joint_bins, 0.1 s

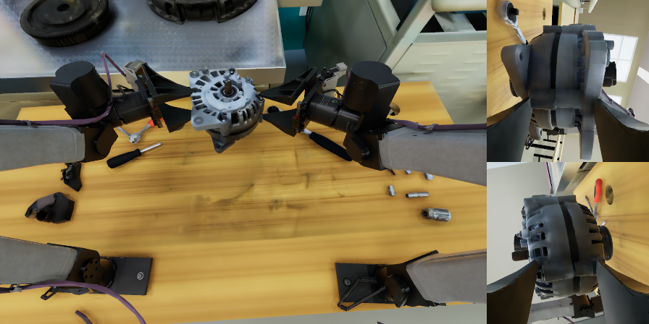R joints 19 95 41 39 -36 85, 350 -51 161, 53 82 -22, -18 -14 -97, 61. L joints -6 95 38 44 54 -82, 349 116 169, 48 -86 -14, 11 -10 99, 62. Camera 43 -16 541, 41 3 -91, 3 -100 -3

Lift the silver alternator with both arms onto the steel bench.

126 133 142 119 127 127 67 129 137 143 123 130 127 64
